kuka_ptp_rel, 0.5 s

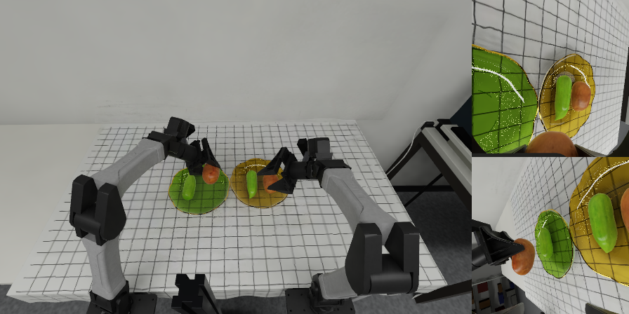R joints 0 85 64 -32 -47 41, 322 -153 194, 41 73 -54, -18 -52 -84, 74. L joints -21 115 101 -42 29 -40, 402 32 153, 28 -62 -74, 7 -75 66, 55. Camera -94 -44 810, 65 -2 -76, -3 -100 0

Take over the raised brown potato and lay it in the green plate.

R: PTP_REL {A1 -0.83, A2 -1.42, A3 4.07, A4 -8.65, A5 7.05, A6 -6.98}
R: GRIP(73.4)
L: PTP_REL {A1 -7.85, A2 12.92, A3 11.64, A4 -11.76, A5 -26.09, A6 4.19}
L: GRIP(32.0)
